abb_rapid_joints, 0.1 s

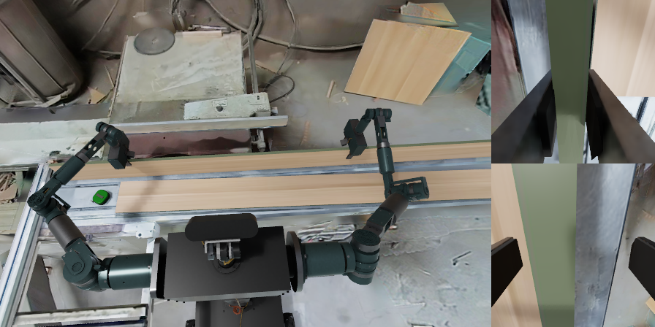R joints -38 43 60 -61 53 102 -94, 562 -594 135, -1 1 -100, 100 1 -1, 80. L joints 6 46 -1 -75 -87 86 59, 552 487 149, -1 0 -100, -100 0 1, 15. Camera -120 -41 1328, 47 -3 -88, -6 -100 0
T_ROB_R: MoveAbsJ [-37.7,42.9,60.5,-61.1,53.0,102.5,-94.1], vmax, fine, tool0;
T_ROB_R: g_MoveTo 79.8;
T_ROB_L: MoveAbsJ [5.9,46.3,-0.6,-74.8,-87.3,86.0,58.7], vmax, fine, tool0;
T_ROB_L: g_MoveTo 15.0;

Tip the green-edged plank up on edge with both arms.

T_ROB_R: MoveAbsJ [-35.9,39.1,61.7,-51.3,52.6,99.3,-104.5], vmax, fine, tool0;
T_ROB_R: g_MoveTo 80.0;
T_ROB_L: g_MoveTo 0.0;
